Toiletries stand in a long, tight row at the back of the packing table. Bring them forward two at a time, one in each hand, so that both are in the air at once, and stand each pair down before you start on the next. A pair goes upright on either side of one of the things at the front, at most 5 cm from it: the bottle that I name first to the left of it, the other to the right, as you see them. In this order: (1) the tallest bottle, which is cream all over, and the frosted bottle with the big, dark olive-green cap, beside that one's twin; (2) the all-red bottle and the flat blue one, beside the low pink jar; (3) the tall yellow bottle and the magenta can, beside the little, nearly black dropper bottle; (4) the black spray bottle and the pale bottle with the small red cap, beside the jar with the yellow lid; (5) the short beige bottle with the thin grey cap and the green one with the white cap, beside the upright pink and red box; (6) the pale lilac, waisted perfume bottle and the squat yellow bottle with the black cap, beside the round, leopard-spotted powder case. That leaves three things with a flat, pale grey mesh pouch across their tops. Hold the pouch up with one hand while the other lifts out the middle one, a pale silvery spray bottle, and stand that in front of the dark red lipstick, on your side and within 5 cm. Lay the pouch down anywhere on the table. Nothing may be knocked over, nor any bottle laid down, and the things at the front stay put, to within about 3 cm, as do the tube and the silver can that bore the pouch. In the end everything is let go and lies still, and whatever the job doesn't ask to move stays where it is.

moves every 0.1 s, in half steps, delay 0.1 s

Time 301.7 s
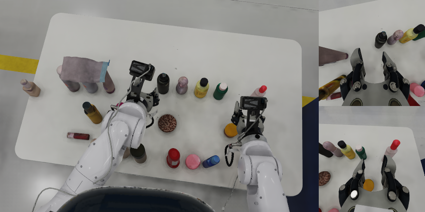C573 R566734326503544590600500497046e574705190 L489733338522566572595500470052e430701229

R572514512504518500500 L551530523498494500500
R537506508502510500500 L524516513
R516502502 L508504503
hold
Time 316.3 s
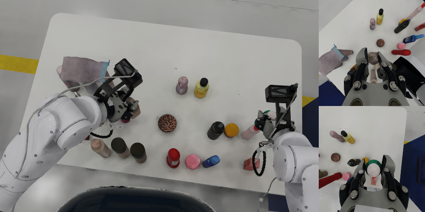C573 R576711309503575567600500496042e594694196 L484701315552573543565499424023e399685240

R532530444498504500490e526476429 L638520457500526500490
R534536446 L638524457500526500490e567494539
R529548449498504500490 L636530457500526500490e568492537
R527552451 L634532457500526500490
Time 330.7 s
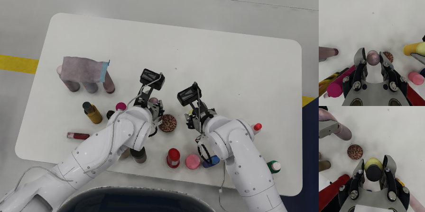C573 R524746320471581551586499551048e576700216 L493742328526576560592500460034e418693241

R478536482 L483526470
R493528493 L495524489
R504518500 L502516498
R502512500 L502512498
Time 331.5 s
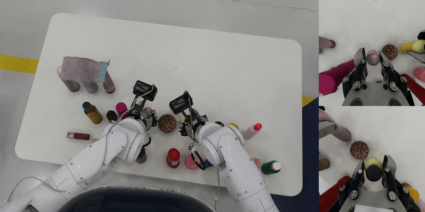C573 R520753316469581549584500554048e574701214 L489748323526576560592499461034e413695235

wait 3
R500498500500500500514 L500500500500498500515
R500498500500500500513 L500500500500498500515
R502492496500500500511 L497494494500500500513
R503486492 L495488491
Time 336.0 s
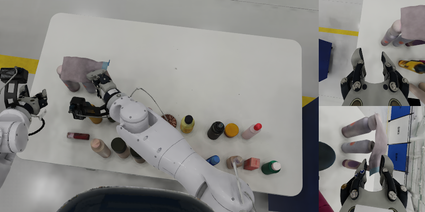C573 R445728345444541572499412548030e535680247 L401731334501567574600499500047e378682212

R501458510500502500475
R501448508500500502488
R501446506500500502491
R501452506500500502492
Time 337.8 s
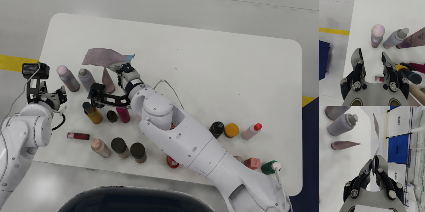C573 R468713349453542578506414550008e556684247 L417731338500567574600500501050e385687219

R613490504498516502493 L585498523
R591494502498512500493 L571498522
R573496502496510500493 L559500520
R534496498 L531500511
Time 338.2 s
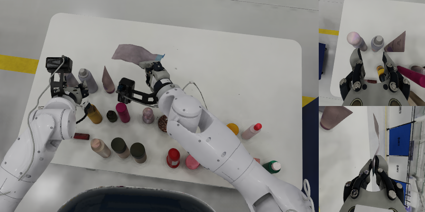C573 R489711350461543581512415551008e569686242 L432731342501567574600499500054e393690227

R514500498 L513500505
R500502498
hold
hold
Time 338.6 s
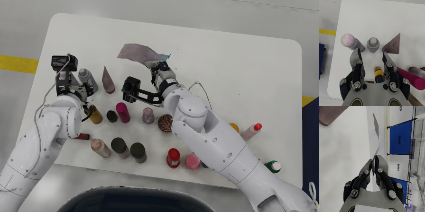C573 R492711350462544581513415552008e571686241 L435731343501568574600499500054e395691229

hold
L501508512500502502500
L502518522
L502532534
L501540544500502500500
L500540540
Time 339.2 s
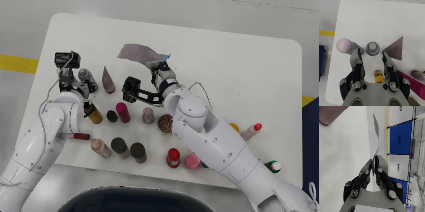C573 R492711350462544581513415552008e571686241 L435735348501567574600500499054e398691231

L500532534
L500520522
L501512512
L501502506500500500460
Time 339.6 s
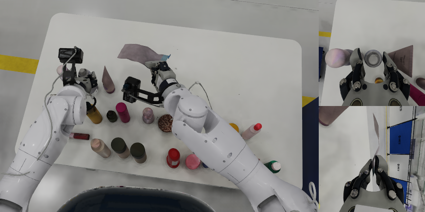C573 R492711350462544581513415552008e571686241 L435741354501567574600500499054e403691235

L502498502500500500460
L502488500502500500460
L502482500502500500460
L500466502502500500460
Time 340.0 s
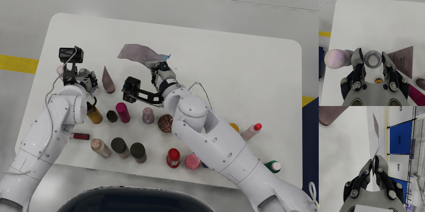C573 R492711350462544581513415552008e571686241 L435740354501567574600500499047e403691236

L498452502
L499446506
L501454506
L500472504
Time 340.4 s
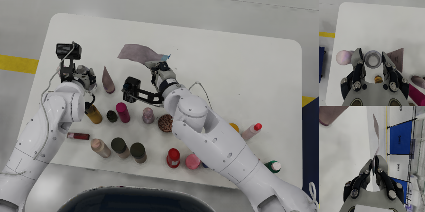C573 R492711350462544581513415552008e571686241 L435733354501568574600500499047e401690236

L500486504
L498494502
L498494502
L498494502
L498494502
L498496502
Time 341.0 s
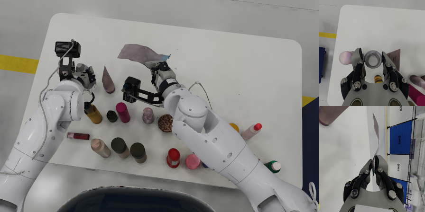C573 R492711350462544581513415552008e571686241 L436731354501567574600500499047e401689237

hold
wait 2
R522504502500502502493 L496494482
R545508503498506502493 L494490464
R577512506498510502493 L485492441
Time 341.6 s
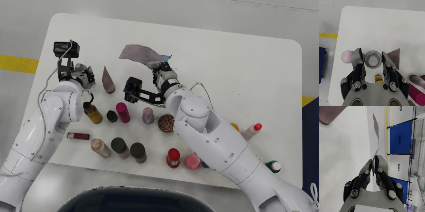C573 R494712350462544581514416552008e573686240 L435730352501567575600500499047e399689235

R591512508498510502493 L478492430
R616518509498510502493 L471494417
R626518510498512502493 L472494409
R636522511496514502493 L475500400
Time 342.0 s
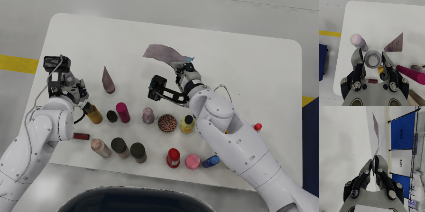C573 R514716351467545583519417553008e582685235 L430727339501566575600500499047e390689224

R638524509496514502493 L477502398
R644528510498518502493 L482510395496500500490
R646530510496518502493 L488514395
R642534508494518503493 L497520400496500498490e481488418
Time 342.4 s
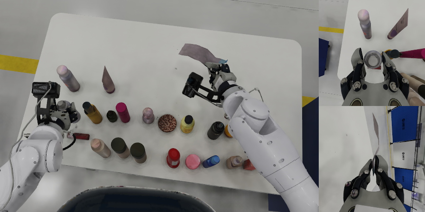C573 R541721353474546585526419552008e592683229 L425727319500567574600500500047e380685208

R646532508496520500493 L499526403e491490418
R642538506496522500493 L501532415496498498490
R641542504494522503493 L502536423
R633546503496524502493 L504540447500498500490
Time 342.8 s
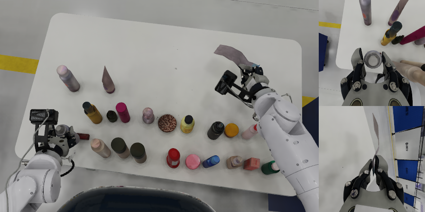C573 R569728354485549586534421551008e597682225 L425731302500568573600500500047e378683194

R631546502498526502493e495508494 L504544461e521514453
R608550496498526504493 L504542477e524520465
R596550495500526504493 L501536488
R568542495500522504493 L498522498
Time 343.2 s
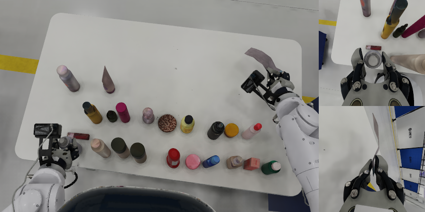C573 R593737354499550587544422545008e597683224 L426738296500567574600500501047e380684186

R554536496500520504493 L500518496
R526518499502510502493 L500510496
R508506499 L502508496
L502506496
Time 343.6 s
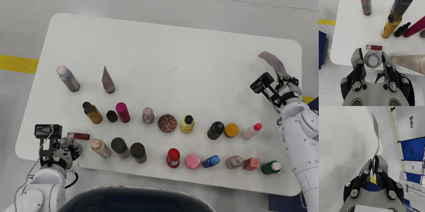C573 R602743354507549587550423540008e595684225 L425740296499567574600500501047e381685186

L502506498
R498498502 L500504498
R498496502 L500504498
L500504498
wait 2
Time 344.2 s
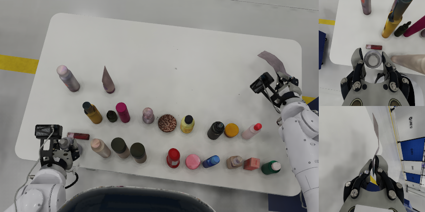C573 R602743354507549587550423539008e595684225 L425741296499568574600500501047e381685186

hold
hold
R500512500 L502500500502500500514
R500524500 L502500498502500500510
R500544500 L501496492500500500508
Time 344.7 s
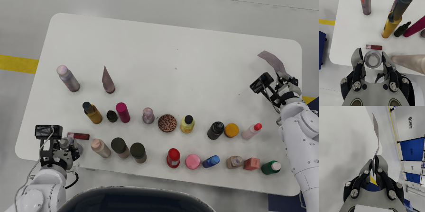C573 R602744354507549587550423539008e594684226 L425741296499567574600500501052e381685185

R500556500 L501490488
R500556498 L500478478
R500552498 L499470470
R500536500 L500466464e498484464
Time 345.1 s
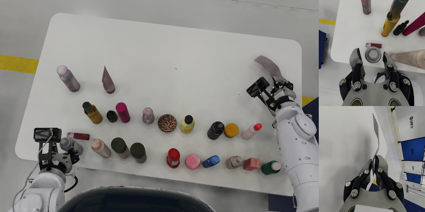C573 R602754354507548587550423539008e589686229 L426738292499567574600500501056e380683183

R500526500 L500464462e502484460
R502512500 L501472470
R500508500 L500480480
R500504500500500500514 L499490490
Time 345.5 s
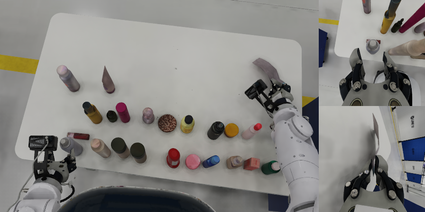C573 R602758354507549587550423539008e585686233 L426732286500567574600499501056e379680177

R500504500498500500513 L500494496
R500504498498500500531 Le515510488
R500502500500500500523 Le517512486
R499502492500500500514
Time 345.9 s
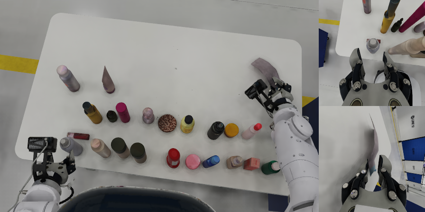C573 R602758354508549587550423539032e585686232 L426731285500567574600500501056e380679176

R498502484
R499500470
R500496462
R496486450
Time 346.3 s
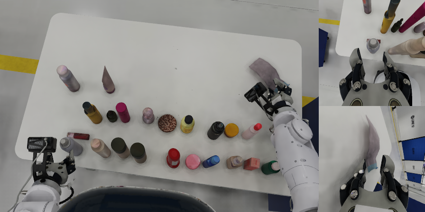C573 R602758350508549587550423539040e589687227 L425731285499567574600500501056e381680175

R496474444 Le513510491
R496460444 Le513510491
R496452448
R497470470
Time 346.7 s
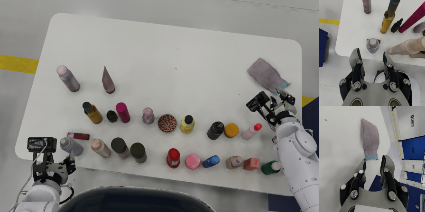C573 R601752340508549587551423539040e597687215 L426731285499567574600499501056e382681174

R497492488
hold
hold
hold
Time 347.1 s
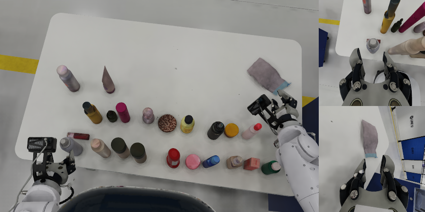C573 R601749338507549587550423539040e601686211 L426731285499567574600500501056e382681174

hold
hold
hold
hold
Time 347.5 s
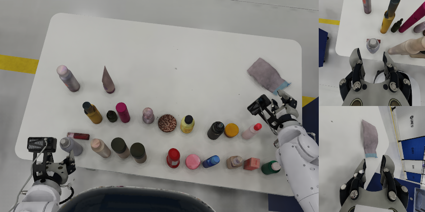C573 R601750337507549587550423539040e601686211 L426731285499567574600500501056e382681174

hold
hold
hold
hold
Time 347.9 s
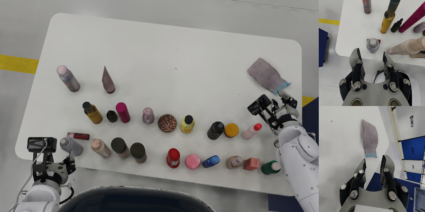C573 R601750337507549587550423539040e601686211 L426731285499567574600500501056e382681174

hold
hold
hold
hold
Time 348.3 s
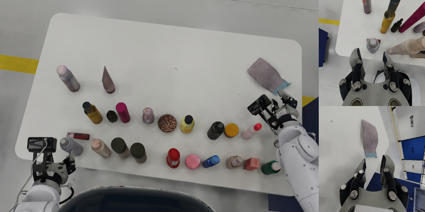C573 R601750337507549587550423539040e601686211 L426731285499567574600500501056e382681174

done
